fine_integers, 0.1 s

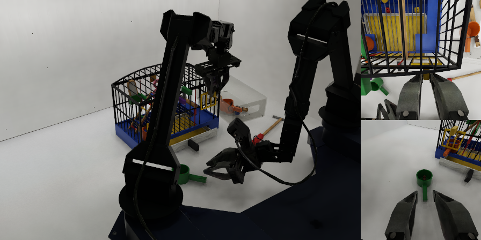R 136 42 61, 72 54 -44, 60 -80 1, 30. L 330 -119 164, 13 1 -99, 4 -100 0, 12. Camera -485 553 668, 72 -48 -50, -56 -83 0
13599,4168,6132,-22888,-7662,-14375,3029,33030,-11936,16353,-31291,-689,-2096,1161

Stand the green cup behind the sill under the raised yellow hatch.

14228,4381,4353,-22905,-7658,-14383,3128,33031,-11935,16343,-31308,-697,-2108,0
